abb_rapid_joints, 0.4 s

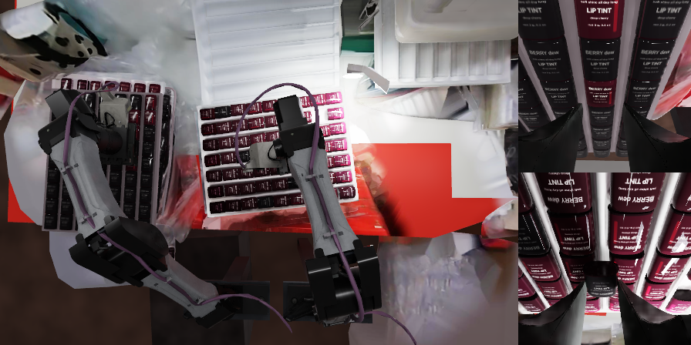R joints 14 117 86 -61 1 -84, 366 -80 132, -3 -2 -100, 99 13 -3, 30. L joints 33 136 119 -72 0 35, 356 385 142, 2 2 -100, -4 -100 -2, 37. Camera 295 -2 939, 4 6 -100, 0 -100 -6
T_ROB_R: MoveAbsJ [14.0,116.6,85.6,-60.8,1.1,-83.7], vmax, fine, tool0;
T_ROB_R: g_MoveTo 30.1;
T_ROB_L: MoveAbsJ [32.8,135.8,119.3,-72.1,-0.2,35.0], vmax, fine, tool0;
T_ROB_L: g_MoveTo 37.5;

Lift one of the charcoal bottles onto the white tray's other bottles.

T_ROB_R: MoveAbsJ [14.4,115.4,84.8,-60.1,0.3,-83.8], vmax, fine, tool0;
T_ROB_R: g_MoveTo 26.6;
T_ROB_L: g_MoveTo 36.6;
